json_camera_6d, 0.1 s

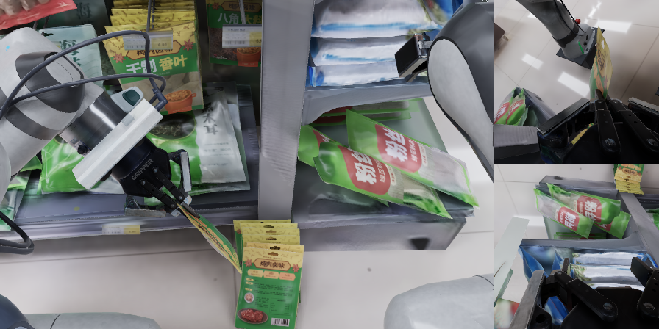R 261 -126 691, -2 19 98, -99 12 -4, 88. L -86 76 776, 67 68 30, -70 71 -8, 4. Camera 1130, 0 -62 -78
{"right": {"position": [0.261, -0.126, 0.691], "rotation": [0.127, 0.975, -0.182, -0.992, 0.122, -0.041], "gripper": 0.088}, "left": {"position": [-0.086, 0.076, 0.776], "rotation": [0.266, 0.158, -0.951, -0.697, 0.713, -0.077], "gripper": 0.004}}

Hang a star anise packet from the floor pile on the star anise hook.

{"right": {"position": [0.261, -0.126, 0.691], "rotation": [0.128, 0.975, -0.182, -0.992, 0.122, -0.042], "gripper": 0.088}, "left": {"position": [-0.111, 0.052, 0.782], "rotation": [0.568, -0.088, -0.819, -0.406, 0.835, -0.371], "gripper": 0.000}}
